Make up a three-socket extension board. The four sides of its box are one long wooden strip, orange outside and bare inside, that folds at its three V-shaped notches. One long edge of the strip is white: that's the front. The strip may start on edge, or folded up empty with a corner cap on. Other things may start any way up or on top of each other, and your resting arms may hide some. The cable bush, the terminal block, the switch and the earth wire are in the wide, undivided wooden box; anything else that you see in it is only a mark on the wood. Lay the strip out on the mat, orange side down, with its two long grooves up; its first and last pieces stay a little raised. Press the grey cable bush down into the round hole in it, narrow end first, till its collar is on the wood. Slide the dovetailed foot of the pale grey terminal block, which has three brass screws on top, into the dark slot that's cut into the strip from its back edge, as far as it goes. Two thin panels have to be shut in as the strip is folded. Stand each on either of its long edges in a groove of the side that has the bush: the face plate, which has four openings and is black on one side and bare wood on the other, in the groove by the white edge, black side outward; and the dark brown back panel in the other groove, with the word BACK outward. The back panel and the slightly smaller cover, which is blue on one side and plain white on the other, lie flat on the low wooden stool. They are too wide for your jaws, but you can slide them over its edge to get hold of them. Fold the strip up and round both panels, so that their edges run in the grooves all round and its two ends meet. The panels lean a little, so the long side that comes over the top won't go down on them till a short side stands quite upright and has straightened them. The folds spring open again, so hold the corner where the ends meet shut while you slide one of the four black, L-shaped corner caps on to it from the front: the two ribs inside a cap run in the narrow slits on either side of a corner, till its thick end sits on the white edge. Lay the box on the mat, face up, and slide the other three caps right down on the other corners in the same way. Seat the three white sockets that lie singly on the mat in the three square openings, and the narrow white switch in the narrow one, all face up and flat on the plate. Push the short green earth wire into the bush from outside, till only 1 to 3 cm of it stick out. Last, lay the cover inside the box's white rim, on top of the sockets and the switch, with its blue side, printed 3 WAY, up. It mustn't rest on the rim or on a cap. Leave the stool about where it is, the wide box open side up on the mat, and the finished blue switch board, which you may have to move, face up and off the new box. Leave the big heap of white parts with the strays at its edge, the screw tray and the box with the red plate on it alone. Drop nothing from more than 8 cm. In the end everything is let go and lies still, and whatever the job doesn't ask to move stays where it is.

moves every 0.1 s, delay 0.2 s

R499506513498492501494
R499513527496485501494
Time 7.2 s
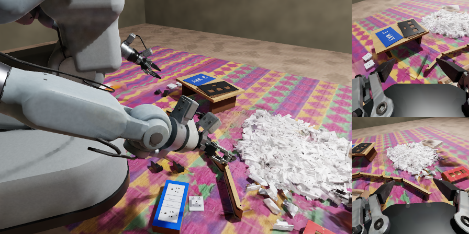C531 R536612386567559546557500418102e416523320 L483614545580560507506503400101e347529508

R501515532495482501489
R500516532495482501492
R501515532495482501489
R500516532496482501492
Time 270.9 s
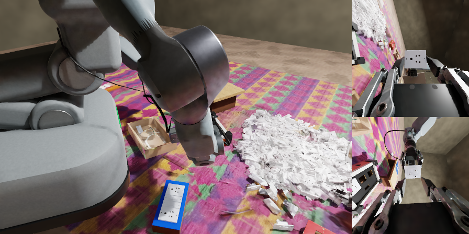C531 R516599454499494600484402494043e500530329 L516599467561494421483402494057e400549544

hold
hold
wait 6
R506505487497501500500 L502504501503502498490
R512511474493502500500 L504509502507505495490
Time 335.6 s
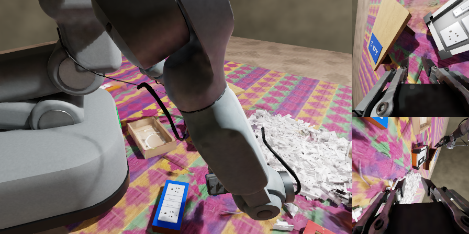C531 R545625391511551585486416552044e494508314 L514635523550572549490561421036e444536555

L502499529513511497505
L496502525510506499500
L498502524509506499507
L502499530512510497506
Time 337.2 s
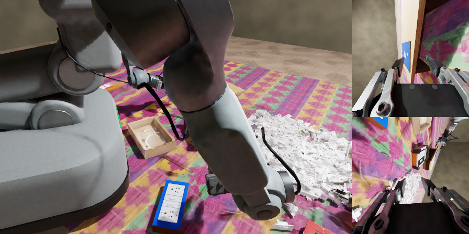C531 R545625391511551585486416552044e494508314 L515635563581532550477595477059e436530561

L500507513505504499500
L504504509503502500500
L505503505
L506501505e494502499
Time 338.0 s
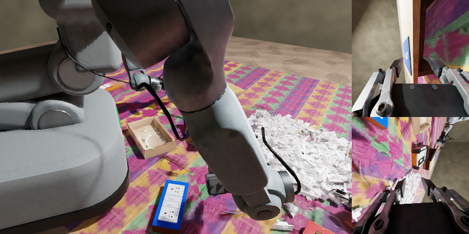C531 R545625391511551585486416552044e494508314 L518638571585526547477597488064e433534559

L505499502
L503500499
L501501498
hold
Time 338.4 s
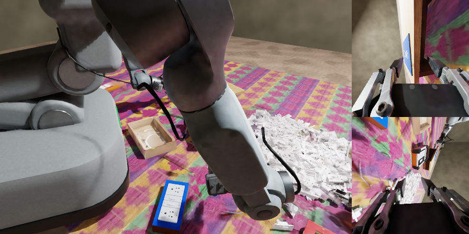C531 R545625391511551585486416552044e494508314 L519638573585526547477597488064e434534559

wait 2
L511503510
L521506520
L517501518
L517501519
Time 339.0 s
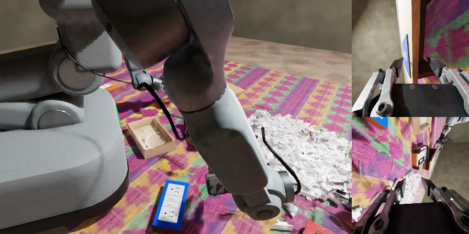C531 R545625391511551585486416552044e494508314 L523640576585526546477596487064e435535558

L521507522
L517502518
L506502510e499507495
L500509501e497511492
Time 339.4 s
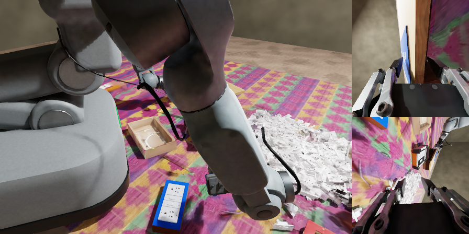C531 R545625391511551585486416552044e494508314 L530641583585525546478597488064e438537556

L492508493
L485503487
L480503482
L480502481
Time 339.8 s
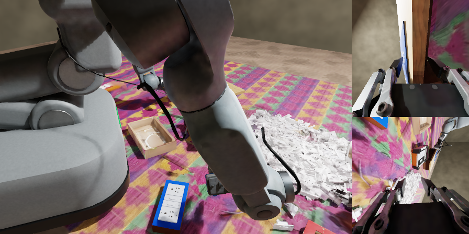C531 R545625391511551585486416552044e494508314 L529643582585525547478597488064e437539555

L480503480
L482503482
L487503489
L489502491e489503499
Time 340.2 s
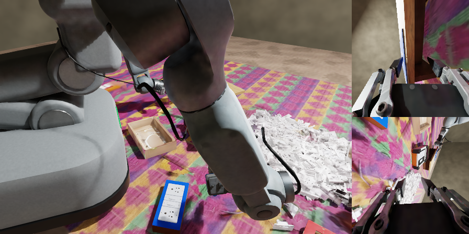C531 R545625391511551585486416552044e494508314 L522643575585525546478597488064e434539555

L488502491e488503499
L489503492
L492502493
L492502494
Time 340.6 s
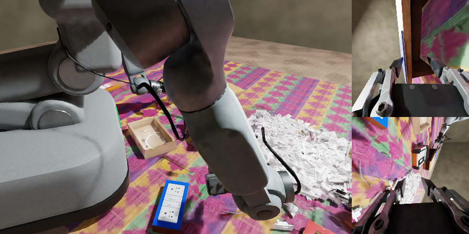C531 R545625391511551585486416552044e494508314 L518643571585525547478597488065e431540555

L494498496
L496493498
L499494499
L501497499e494500500
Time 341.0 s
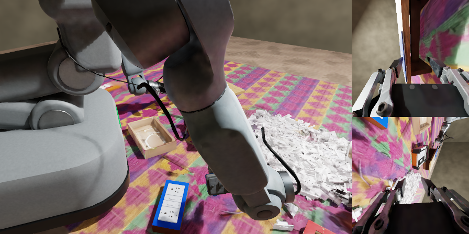C531 R545625391511551585486416552044e494508314 L516642569585526547477597488065e429539556

Le495502499
L498500502
hold
hold
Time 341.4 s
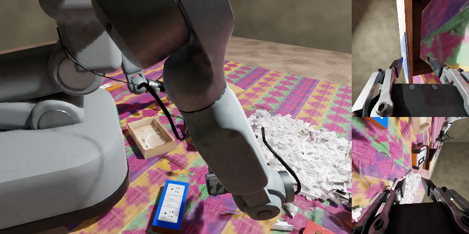C531 R545625391511551585486416552044e494508314 L516642569585525546478597488065e428538557

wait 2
L510500510
L520500520
L527497526
L527497525
L516500515
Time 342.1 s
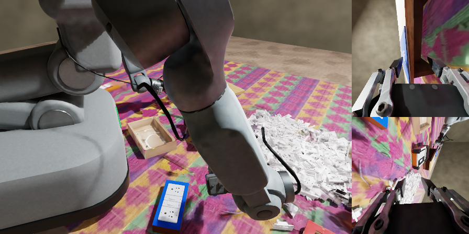C531 R545625391511551585486416552044e494508314 L520642574585526546477596488065e430538557

L506502506e500507495
L501507499
L500507500
L495504495
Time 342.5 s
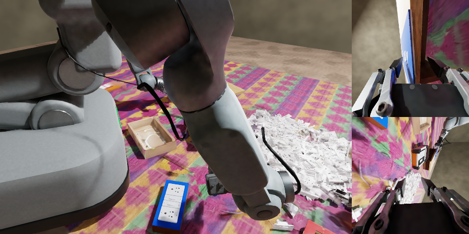C531 R545625391511551585486416552044e494508314 L526643579585526547477597488065e432539556

L489502490
L485503485
L486503486
L491503490
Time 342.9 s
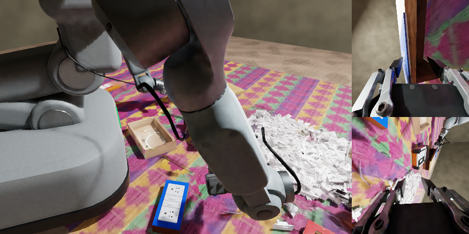C531 R545625391511551585486416552044e494508314 L524643577585525547478597489065e431540555

L492502492
L491502492
L491503492
L493503493
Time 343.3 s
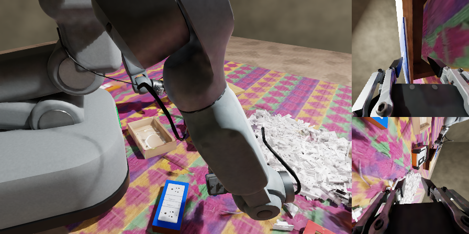C531 R545625391511551585486416552044e494508314 L520643573585525547478597488065e429540555

L495498496
L497493497
L499494499e492497503
L501497499e494501500
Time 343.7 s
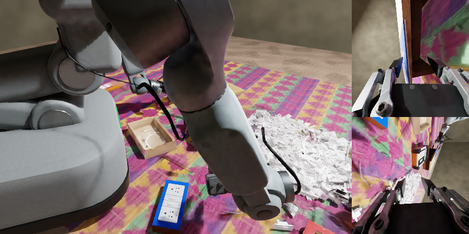C531 R545625391511551585486416552044e494508314 L518642572585526547477597488065e427540556

hold
hold
hold
hold
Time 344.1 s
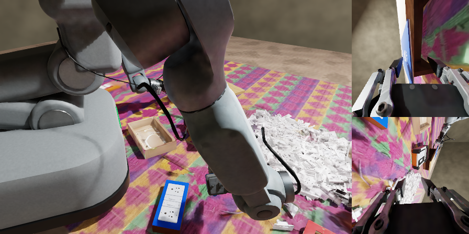C531 R545625391511551585486416552044e494508314 L518642572585525547478597488065e426540556

L497497496503496496489
L494493492506492493489
L492496487505491492482
L492495491506490492488
L491493494507489492482
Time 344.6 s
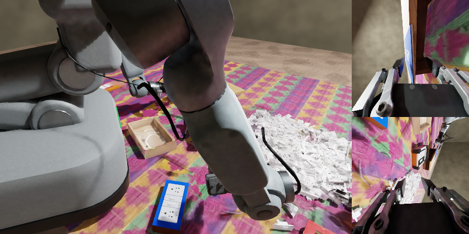C531 R545625391511551585486416552044e494508314 L516639568582515555487599492052e425546550

L492493492506489491487e490528468
L496496498505492494487e489522474
L497499505503494497493
L500497507502497498468
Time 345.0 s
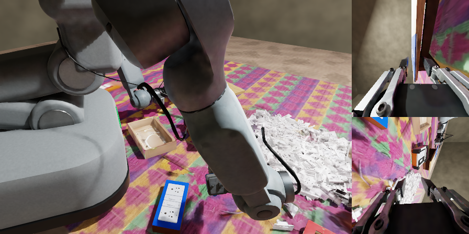C531 R545625391511551585486416552044e494508314 L514636565575502566499600499033e424554541

L500499502500499499471
L500500501500500500482
hold
hold
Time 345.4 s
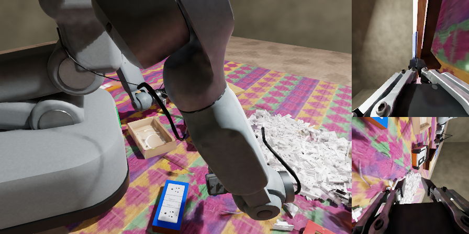C531 R545625391511551585486416552044e494508314 L514636566573499568500600501004e423556539

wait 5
L500481499
L500462498
L505463487500506501498
L510473475499511502498e478482519
L509486472500515504498e480484515
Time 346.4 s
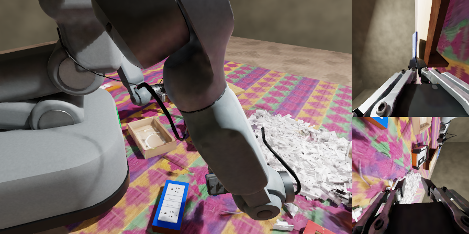C531 R545625391511551585486416552044e494508314 L514625566575499566499600503004e419550546

L506494475500516505498
L507497475501518506498
L508497474501518505498
L508498475501518505498e496482514
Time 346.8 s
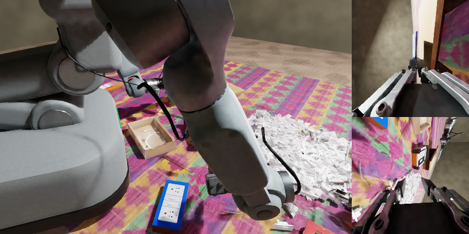C531 R545625391511551585486416552044e494508314 L518622555589505546492600505004e415542553

L508499475501518505498e496482513
L507498478501517505498
L508498476502518505498
L508498476502518505498
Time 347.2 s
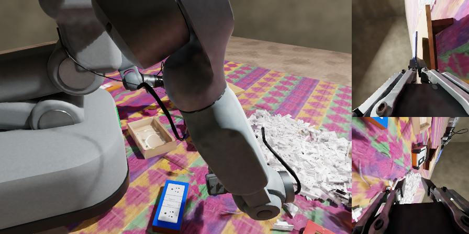C531 R545625391511551585486416552044e494508314 L520622546596511525486599509004e415535559

L508499477501518505498
L508498477501518505498
L508498477502518505498
L508498477502518505498
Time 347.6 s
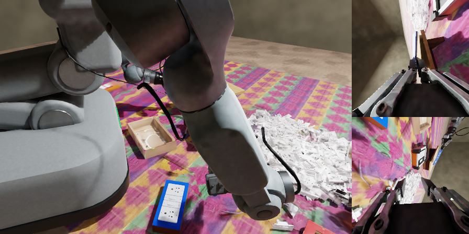C531 R545625391511551585486416552044e494508314 L523622536598519498482597515004e417528564

L508498477502517505498e503488506
L508498478502517505498e503490505
L509497478501517504498
L510496479501517504498
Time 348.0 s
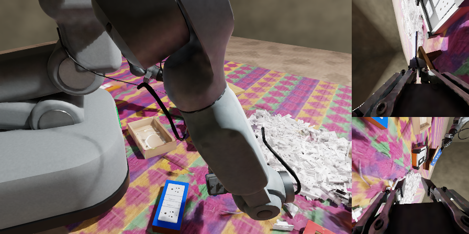C531 R545625391511551585486416552044e494508314 L526622526592528473478595523004e420521567

L509499480502518505498
L509498479502518505498
L510498479502517504498
L509499478502518504498
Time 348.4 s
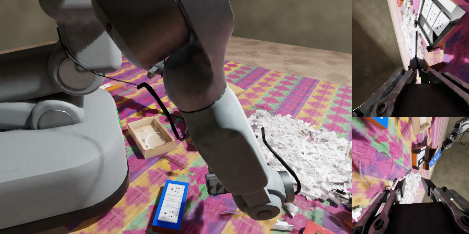C531 R545625391511551585486416552044e494508314 L528622516580535451478593531004e424518569

L509500479502518505498
L510500481502517505498
L509500481502517504498
L508500481503518504498e526504493
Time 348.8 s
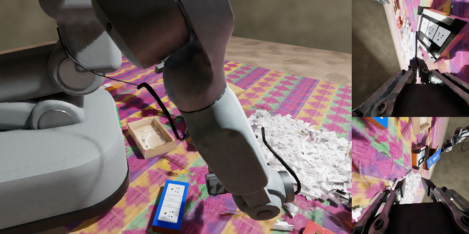C531 R545625391511551585486416552044e494508314 L531622505558542431481590539004e435517568

L508500482502517505498e529504491
L510499491501509502498
L507501493502510502498
L501506491502513504498
